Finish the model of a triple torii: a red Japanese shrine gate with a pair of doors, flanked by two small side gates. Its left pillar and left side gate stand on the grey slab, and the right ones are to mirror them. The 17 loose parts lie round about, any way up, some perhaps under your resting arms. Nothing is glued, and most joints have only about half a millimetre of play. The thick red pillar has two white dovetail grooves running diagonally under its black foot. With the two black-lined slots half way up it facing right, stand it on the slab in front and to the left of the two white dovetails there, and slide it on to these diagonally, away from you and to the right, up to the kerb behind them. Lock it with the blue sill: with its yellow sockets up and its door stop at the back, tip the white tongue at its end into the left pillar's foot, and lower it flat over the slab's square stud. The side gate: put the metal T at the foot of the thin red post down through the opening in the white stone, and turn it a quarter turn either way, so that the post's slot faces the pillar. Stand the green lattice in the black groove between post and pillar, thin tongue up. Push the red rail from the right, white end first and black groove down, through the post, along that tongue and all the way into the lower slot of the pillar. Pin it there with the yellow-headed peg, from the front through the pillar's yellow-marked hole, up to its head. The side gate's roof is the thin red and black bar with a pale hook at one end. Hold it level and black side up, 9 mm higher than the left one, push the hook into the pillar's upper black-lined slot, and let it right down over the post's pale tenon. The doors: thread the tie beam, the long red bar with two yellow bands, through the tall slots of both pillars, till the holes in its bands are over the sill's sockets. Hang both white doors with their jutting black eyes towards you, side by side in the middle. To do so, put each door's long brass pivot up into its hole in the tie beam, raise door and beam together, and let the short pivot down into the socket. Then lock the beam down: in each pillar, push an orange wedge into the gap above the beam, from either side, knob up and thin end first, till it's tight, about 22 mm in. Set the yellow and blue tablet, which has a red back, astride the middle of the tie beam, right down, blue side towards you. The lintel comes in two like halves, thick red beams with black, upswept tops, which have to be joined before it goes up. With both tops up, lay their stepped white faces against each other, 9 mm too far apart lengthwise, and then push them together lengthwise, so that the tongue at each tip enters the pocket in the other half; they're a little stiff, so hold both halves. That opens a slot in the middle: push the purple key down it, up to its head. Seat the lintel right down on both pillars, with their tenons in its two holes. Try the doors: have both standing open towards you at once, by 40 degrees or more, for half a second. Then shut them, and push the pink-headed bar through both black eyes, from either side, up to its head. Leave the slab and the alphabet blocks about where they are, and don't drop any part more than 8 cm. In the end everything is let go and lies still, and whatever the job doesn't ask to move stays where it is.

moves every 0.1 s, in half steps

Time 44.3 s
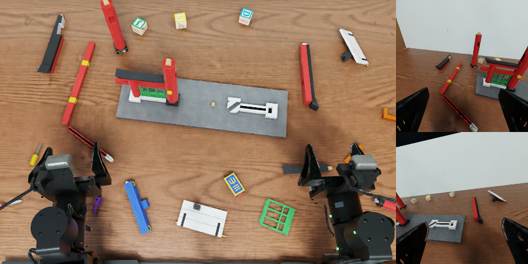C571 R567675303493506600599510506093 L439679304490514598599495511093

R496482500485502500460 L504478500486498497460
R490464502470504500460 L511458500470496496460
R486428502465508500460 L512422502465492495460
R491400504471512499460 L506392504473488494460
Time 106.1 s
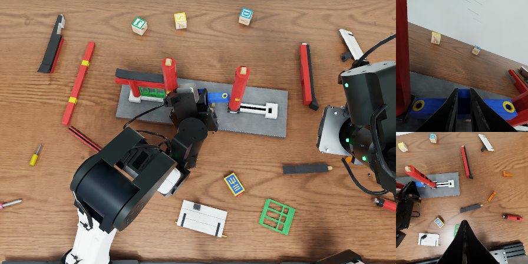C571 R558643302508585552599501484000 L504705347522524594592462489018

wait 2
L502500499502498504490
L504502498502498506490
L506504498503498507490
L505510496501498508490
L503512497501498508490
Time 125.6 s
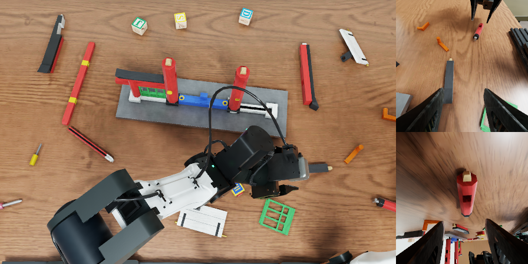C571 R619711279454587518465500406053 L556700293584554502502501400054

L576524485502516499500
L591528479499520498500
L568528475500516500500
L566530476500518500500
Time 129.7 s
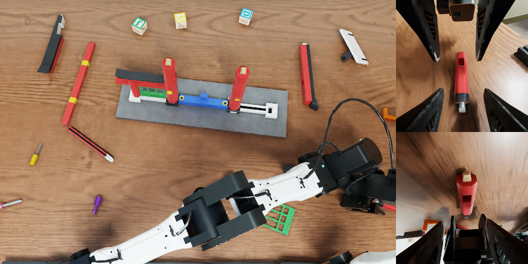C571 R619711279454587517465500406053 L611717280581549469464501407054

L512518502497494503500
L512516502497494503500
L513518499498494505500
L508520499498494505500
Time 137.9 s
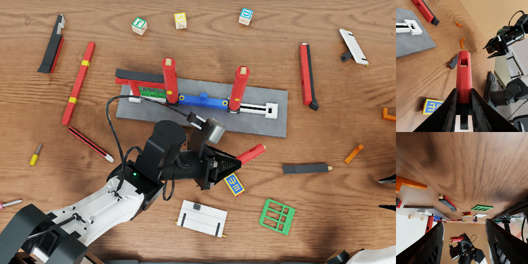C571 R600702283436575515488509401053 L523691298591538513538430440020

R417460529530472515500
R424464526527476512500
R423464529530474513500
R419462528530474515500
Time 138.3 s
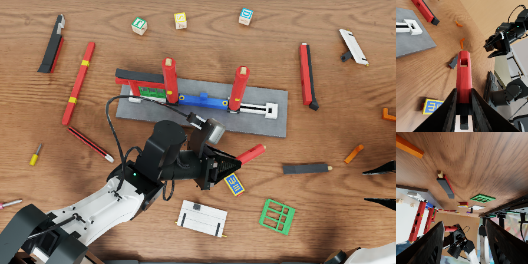C571 R590698287428569513501519402053 L523691298591538513538430440020

R425466523528476514500
R423466524529476516500
R415466525529474518500
R424470521526478515500
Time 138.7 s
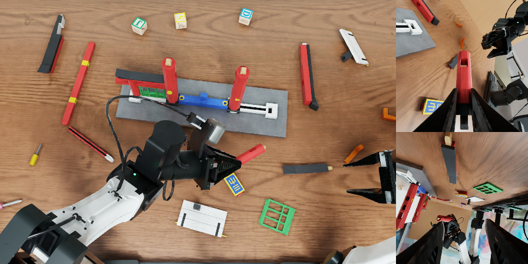C571 R579694290421561508513529405053 L523691298591538513538430440020

R423470522529478516500
R417468525530476520500
R425472519527478517500
R422472520528478519500
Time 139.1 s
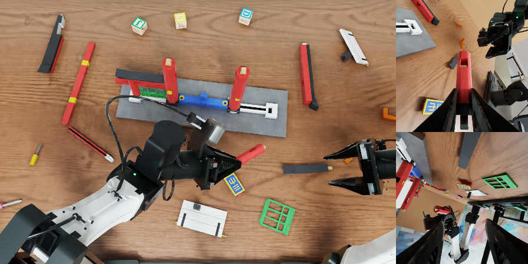C571 R568692294417555503523540411053 L523691298591538513538430440020

R415474521528476521500
R426476516524480520500
R425476519525480522500
R421478523527478523500
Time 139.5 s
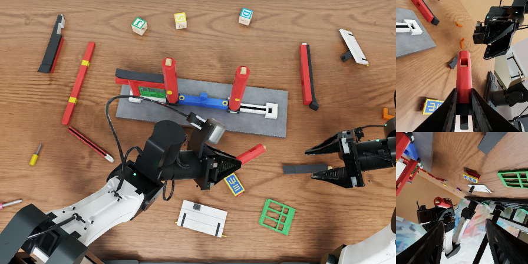C571 R558689296413548497531551420053 L523691298591538513538430440020

R429482522522480521500
R432484525522482521500
R436484529523482518500
R436484528525482518500
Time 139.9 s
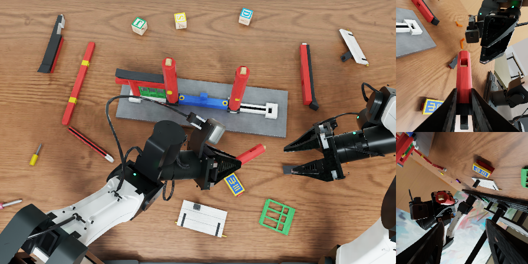C571 R547688298410542488537559428053 L523691298591538513538430440020

R449486524522488515500
R458492520519494514500
R462494518514496512500
R462496514511496511500
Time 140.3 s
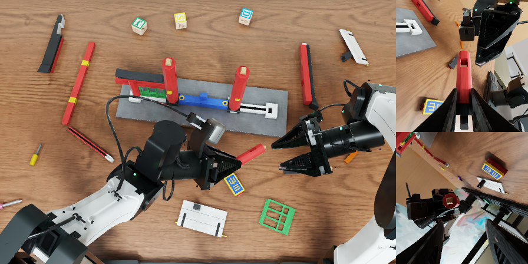C571 R541688300409539486538566435053 L523691298591538513538430440020

R466496512508498509500
R470496511506498508500
R471496508503500507500
R470496506503500507500
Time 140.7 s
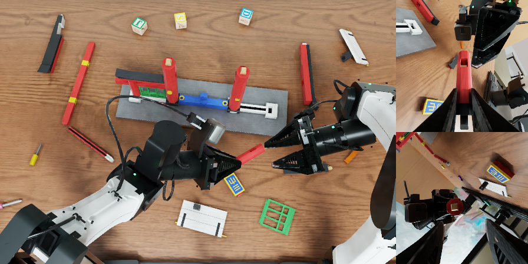C571 R538688301409538485539568438053 L523691298591538513538430440020

R471496504503500507500
R477494501501500508500
R482494499499500507500
R487494499501502506500
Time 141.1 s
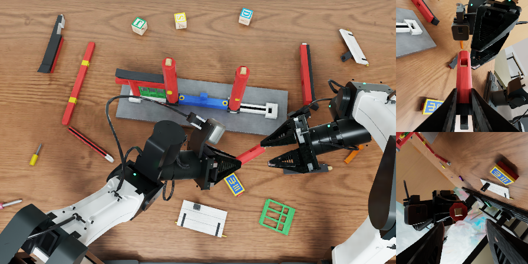C571 R537689301409538485539569439053 L523691298591538513538430440020

R487494499501502506500
R487494499501502506500
R487494499
R490496498
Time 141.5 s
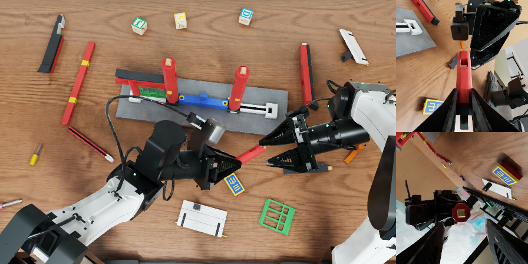C571 R535688302408537486537570439053 L523691298591538513538430440020

R494496496
R497498497
hold
hold
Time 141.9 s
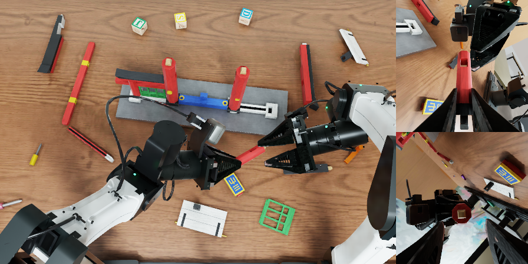C571 R535688301407535486536570438053 L523691298591538513538430440020

hold
hold
R489500500
R478504501502496499500
R469504498
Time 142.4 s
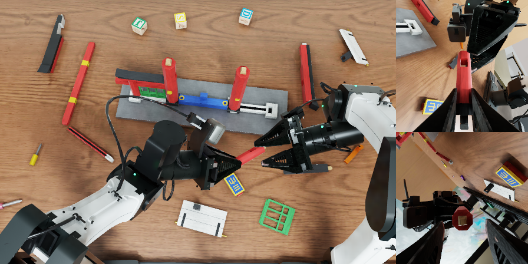C571 R533689302408536485537571441053 L523691298591538513538430440020

R468504496
R476502495
R481498495496504500500
R483500496
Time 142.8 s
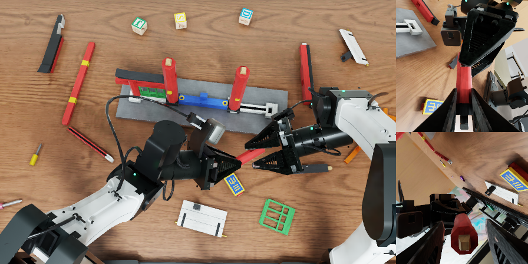C571 R528691301408536485538572442053 L523691298591538513538430440020

R483498496
R483498496494502501500
R484500498494502501500
R484500498
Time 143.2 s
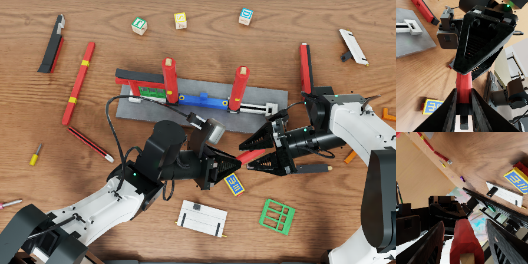C571 R525692300408536485538571441053 L523691298591538513538430440020

R488498497
R494496496
R499494498
R500496500
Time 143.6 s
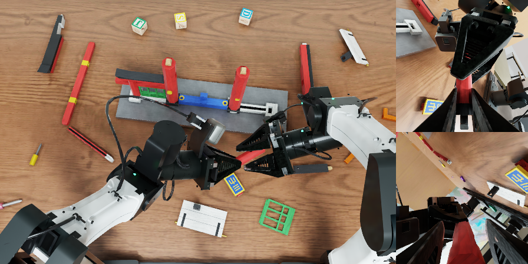C571 R524692300408536484538570439053 L523691298591538513538430440020

R501496502
R501496502
R501496502
R501496502
hold
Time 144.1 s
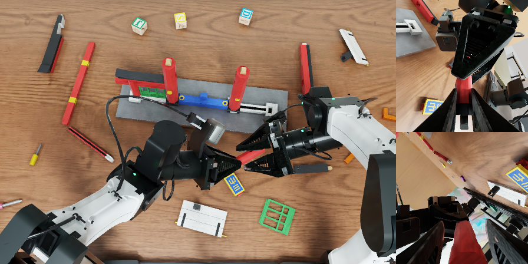C571 R524692300408536485537570439053 L523691298591538513538430440020

hold
hold
R501500502500500500460
R501500502500500500460
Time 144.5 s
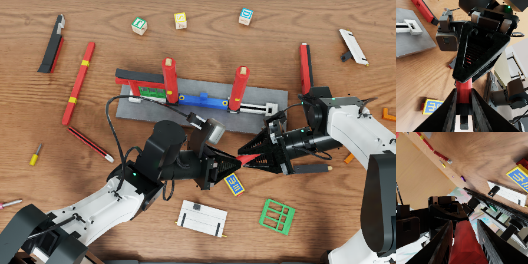C571 R524692300408536485537570439026 L523691298591538513538430440020

R501500502502500499476
R501500502502500499489
R501500502500500500489
R501500502500500500489
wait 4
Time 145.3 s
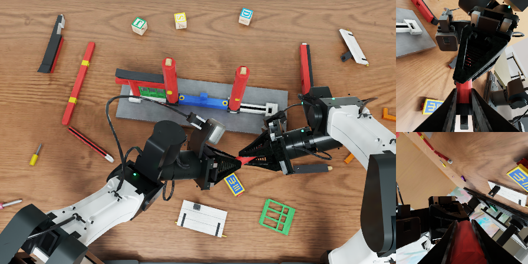C571 R524692300408536485537570439020 L523691298592538513538430440020

L500500500500500500536
L500500500500500500536
L500500500500500500520
hold
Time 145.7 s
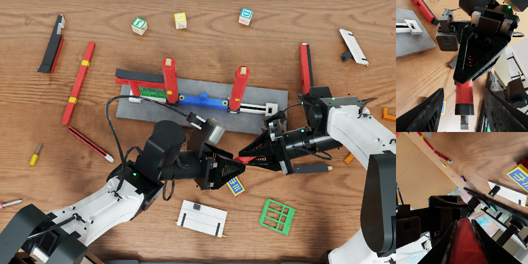C571 R524692300408536485537570440020 L523691298591538513538430440054

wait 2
L486494497
L474490496
L477490492
L481490486
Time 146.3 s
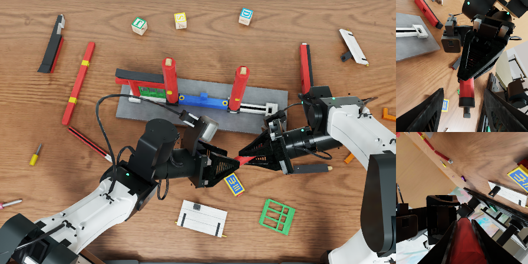C571 R524692300408536485537571440019 L519689299591538516540431440054

L482496484497506499500
L480494483497506499500
L484492483497506499500
L486492482497508499500
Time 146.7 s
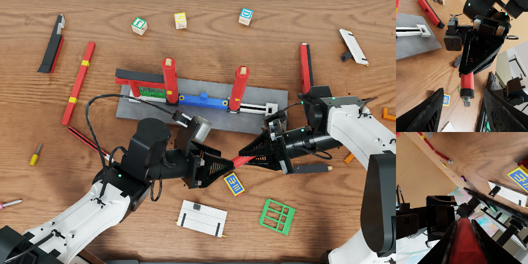C571 R524691300408536485537571440019 L516688299591539516541431441054

L487494484497508499500
L485494485498508496500
L489494485498506496500
L496498485497506497500
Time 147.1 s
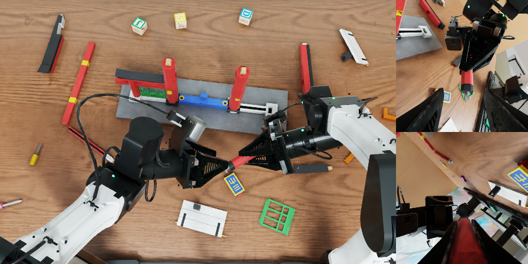C571 R524691300408536485537571440019 L514687299591538516540431440054

L500500485497508499500
L501502487497506499500
L501500487497506499500
L502500488497506499500
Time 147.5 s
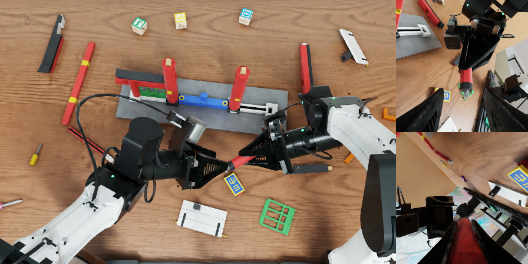C571 R524691300408536485537571440019 L513687298591539515539431440054

L502500488
L501500493
L500500496
hold
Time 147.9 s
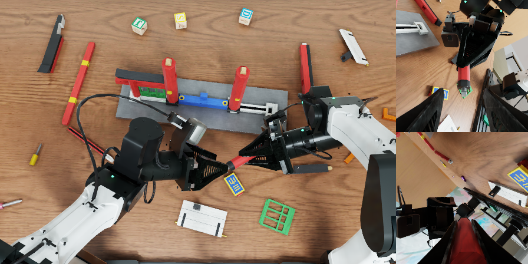C571 R524691300408536485537571440019 L514687297591538513538430440054

hold
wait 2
R517494480508494499490 L471494508507496506500
R533488460514490496490 L444488515514492512500
R531490465521490498490 L450480519518492507500
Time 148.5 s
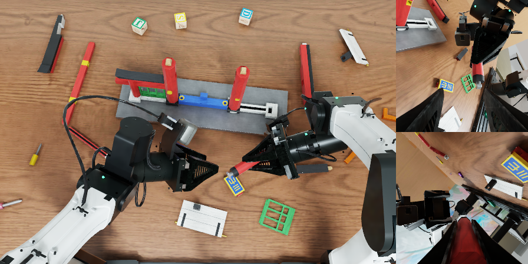C571 R526691297408536482539569439019 L507687297589543516544431442054

R531496471532486497490 L449472522525496509500
R529496466535482496490 L438476522524494511500
R533500464537478495490 L426466531532494513500
R526500469531482496490 L452458531532498508500
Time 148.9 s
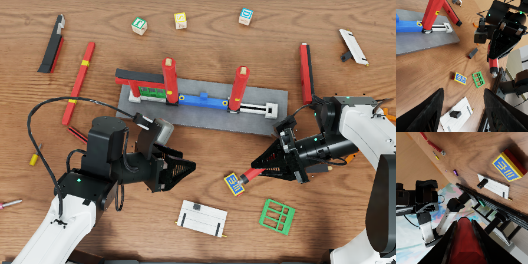C571 R531690293410539480544575451019 L495687299584548524552438441054

R524504475531482496490 L453454533534500509500
R524502475531480496490 L442456531532498513500
R527502476533478495490 L426454536535494516500
R522500480528482495490 L449456533533500512500
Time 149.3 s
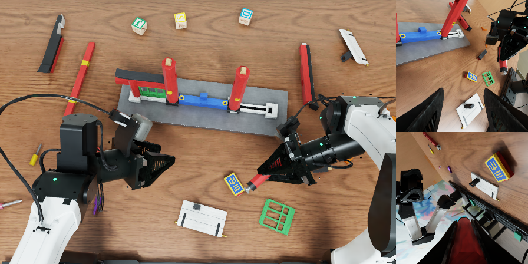C571 R534691291413543476549580465019 L484684301579552533560447439054

R522500484530482494490 L449456533534500514500
R523498488530482494490 L439460530530498515500
R524496490533480495490 L425456534533496516500
R519496494528482495490 L445458530532500513500
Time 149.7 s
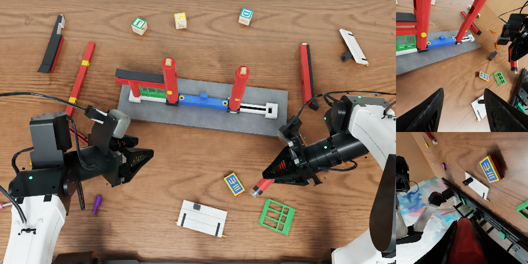C571 R537692289416547474553582478019 L473681304573554542566458438054

R520496496530482494490 L445460530532500514500
R521496498530482494490 L436462529529498516500
R523494499533480495490 L423460533530496520500
R519494498528484495490 L444464531527500517500
